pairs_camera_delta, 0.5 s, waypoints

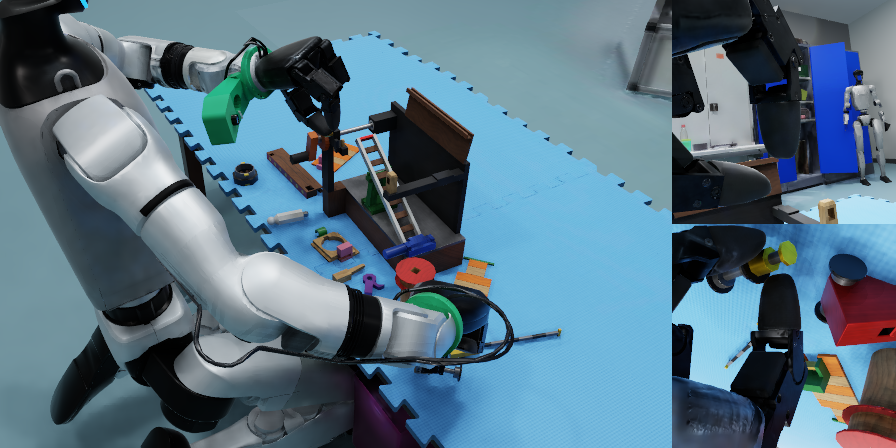R 110 168 799, 9 84 53, 20 -54 82, 15, tips 7 75 124, 4 99 117, -42 46 51. L -4 -126 847, 62 77 16, -45 17 88, 14, tips -4 -78 126, -4 -98 121, -46 -48 60. Camera 655, 0 -79 -62

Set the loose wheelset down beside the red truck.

R: position x=+0 y=+7 z=-6 rotation rx=-1.5 ry=+0.4 rz=+0.4 grip=-15 index index_x=+0 index_y=+0 index_z=+0 middle middle_x=+0 middle_y=+0 middle_z=+0 | L: position x=+0 y=+0 z=+0 grip=+6 thumb thumb_x=+0 thumb_y=+0 thumb_z=+0
